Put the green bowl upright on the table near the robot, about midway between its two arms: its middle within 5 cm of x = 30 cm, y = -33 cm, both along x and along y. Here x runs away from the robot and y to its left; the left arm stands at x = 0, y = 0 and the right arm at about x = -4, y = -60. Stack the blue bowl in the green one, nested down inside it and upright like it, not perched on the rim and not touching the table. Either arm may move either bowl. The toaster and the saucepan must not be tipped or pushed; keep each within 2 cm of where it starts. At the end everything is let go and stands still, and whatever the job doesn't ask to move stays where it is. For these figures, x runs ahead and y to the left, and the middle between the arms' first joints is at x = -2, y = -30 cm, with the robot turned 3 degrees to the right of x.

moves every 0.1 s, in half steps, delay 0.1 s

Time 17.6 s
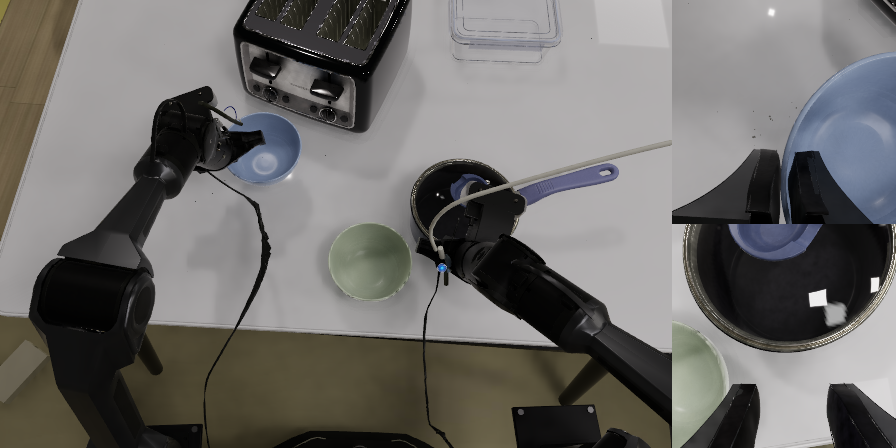C566 R545691322499591542597512477034 L452707370502592540595486526003

R500504498 L506488499
L506488499
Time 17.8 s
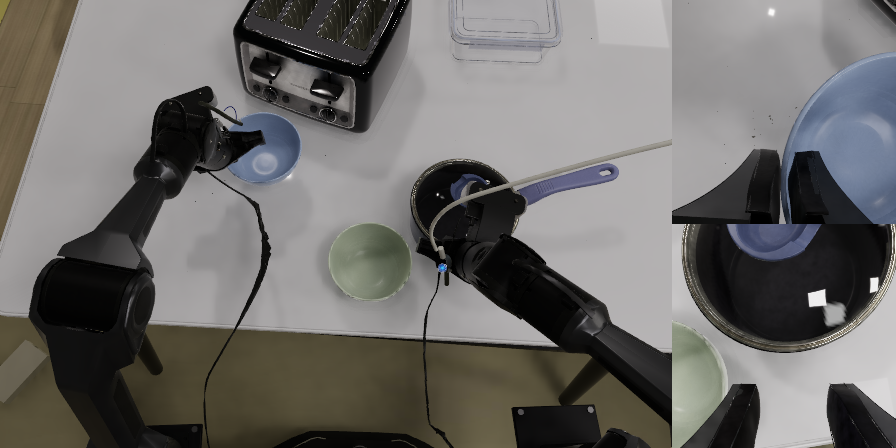C566 R545692322499591542597512477034 L452707370502591540595486526003

L504490501
L504494501
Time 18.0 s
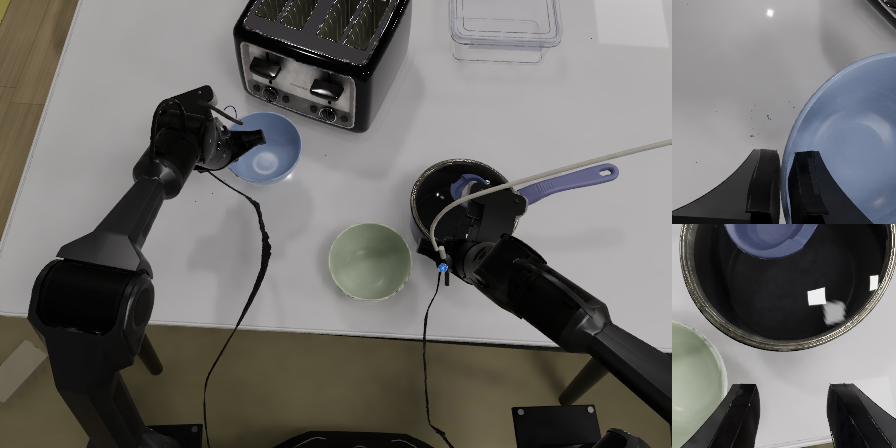C566 R545692322499591541596512476034 L453706369503591541595485526003

hold
hold
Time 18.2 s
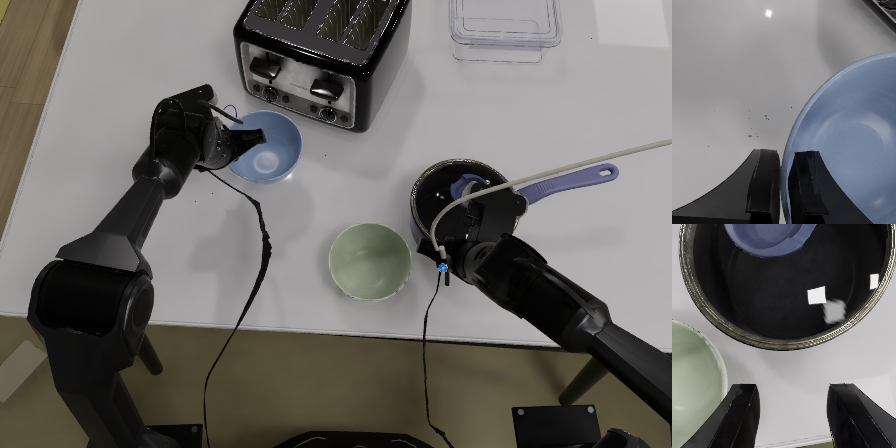C566 R545692322499591541596512476034 L453706370503591541596485526003

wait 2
L516482486502508500498
L532466472502516500498
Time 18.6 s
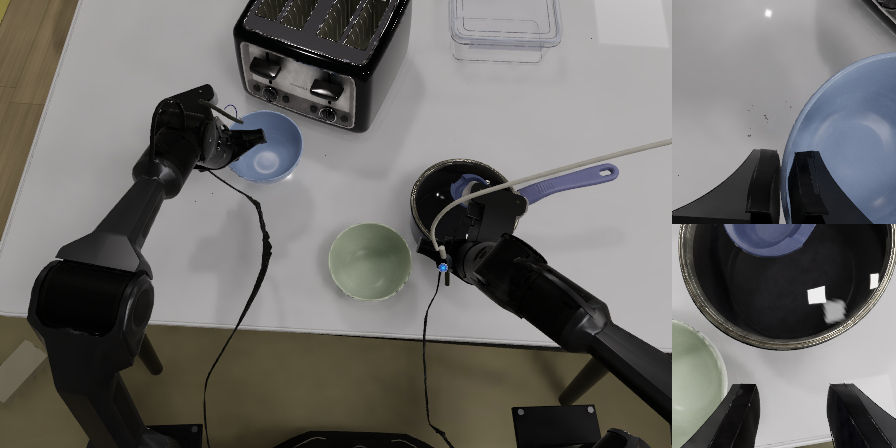C566 R545692322499591541596512476034 L453705369503591541596485525003

L546466453500522502498
L553478444498524502498
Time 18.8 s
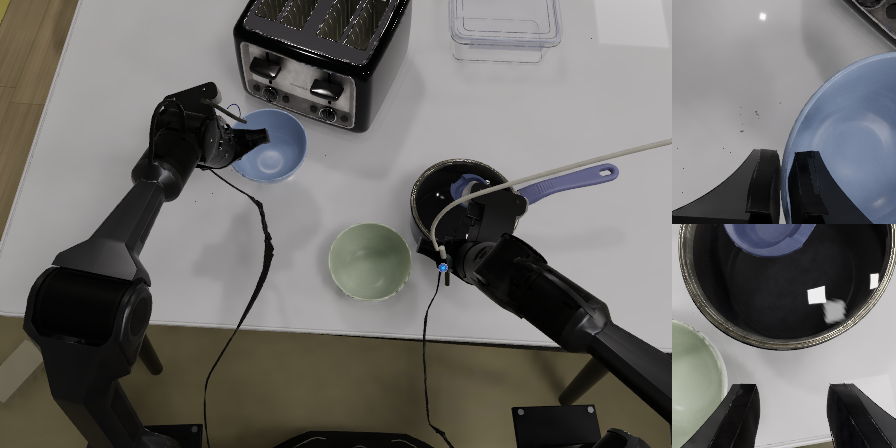C566 R545692322499591541596512476034 L456701368505590543597485520003

L556492439496526501498
L556500439498526502498
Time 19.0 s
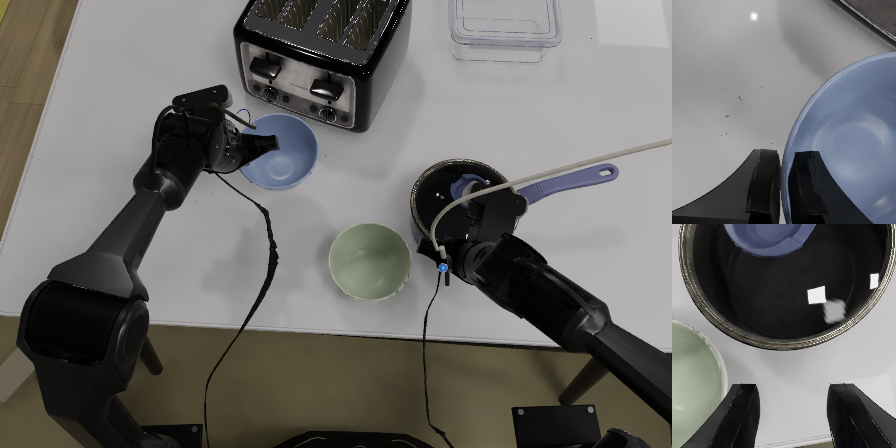C566 R545692322499591541596512476034 L461698363508590542598485513003

L556502439498526502498
L558502441498526502498
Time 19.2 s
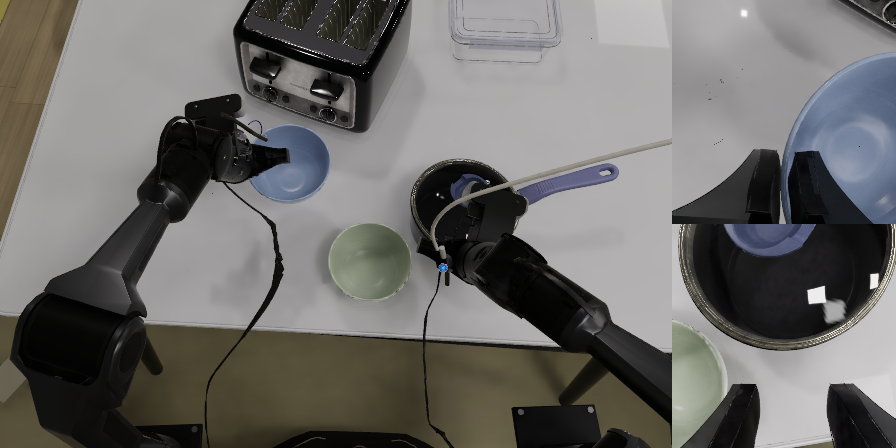C566 R545692322499591541596512476034 L466697358511590541599485506003

L559502445498526500498
L559502445498524500498
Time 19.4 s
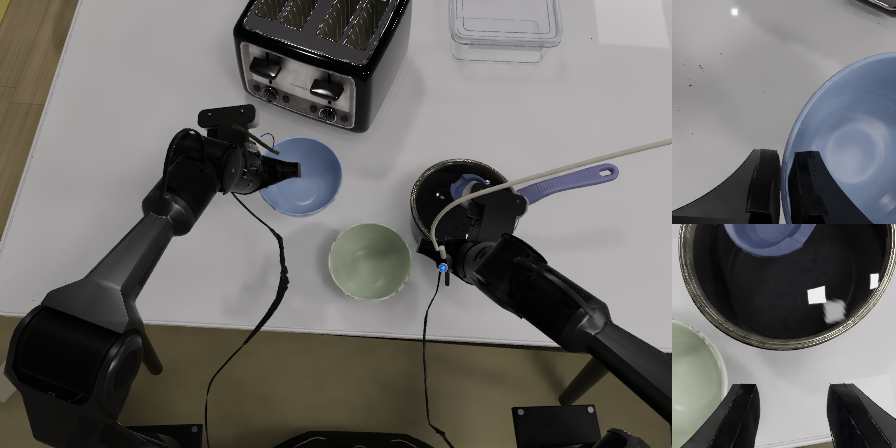C566 R545692322499591541596512476034 L471696354514590541599485498003

L539508463498516502498
L535510466496512501498
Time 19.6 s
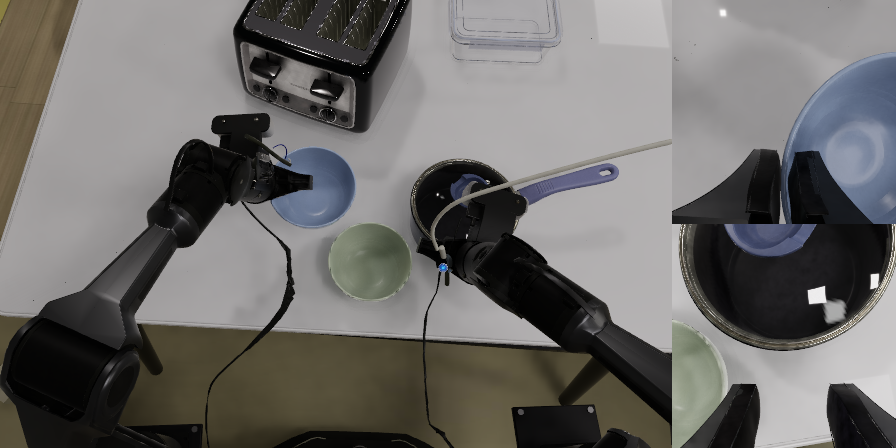C566 R545692322499591541596512476034 L476694350517590540598485491003

L532512468496512501498
L533512464496512501498
